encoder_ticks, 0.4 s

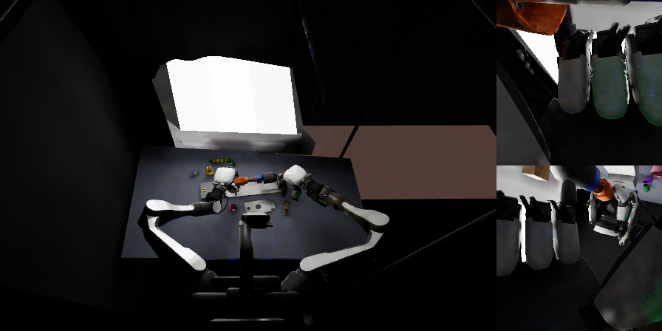R joints -36 -48 62 -25 27 -33, 448 -171 120, -11 56 -82, -86 -47 -21, 92, tips 25 133 70, 27 15 79, 19 75 5, 35 73 -7, 50 72 -24. L joints 40 -72 61 132 57 -94, 500 66 88, 28 -83 -48, 93 12 35, 44, tips 38 -113 67, 38 -44 70, 19 -76 8, 34 -74 -5, 46 -74 -24. Camera -182 24 1294, 54 -1 -84, 0 -100 1
1638,1501,2752,1762,2354,1678,92,25,133,70,27,15,79,19,75,5,35,73,-7,50,72,-24,2499,1228,2743,3550,2700,981,44,38,-113,67,38,-44,70,19,-76,8,34,-74,-5,46,-74,-24

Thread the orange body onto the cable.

1638,1501,2752,1762,2354,1678,95,25,133,71,28,16,79,19,75,5,35,73,-7,50,72,-24,2486,1199,2747,3527,2717,1005,0,38,-113,67,38,-44,70,19,-76,8,34,-74,-5,46,-74,-24
